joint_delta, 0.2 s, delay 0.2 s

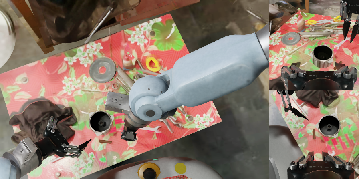R joints 19 68 -91 107 104 -41 25, 255 47 80, -10 24 -97, 91 -36 -19, 22. L joints 86 -56 -32 -103 0 7 51, 304 171 63, 37 -67 -64, -88 -48 0, 95. Camera 124 42 1073, 25 -5 -97, -20 -98 0

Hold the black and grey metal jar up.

R533562457456521522449499 L494504511502505493507499
